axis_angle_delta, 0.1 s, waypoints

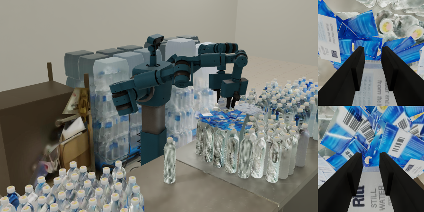R 548 -155 326, -14 12 -98, -66 -75 0, 23. L 475 -89 326, 9 -18 -98, 65 75 -8, 22. Base. Camera 965 -1952 984, -40 85 -34, 90 43 0

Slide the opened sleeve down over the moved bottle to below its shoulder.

right position: 0.0 0.0 0.0; rotation: 0.08 0.57 0.82 0.6; gripper: 2.2
left position: 0.0 0.0 -0.1; rotation: -0.94 -0.33 -0.09 0.5; gripper: 2.2
base: -0.4 -0.9 -0.6
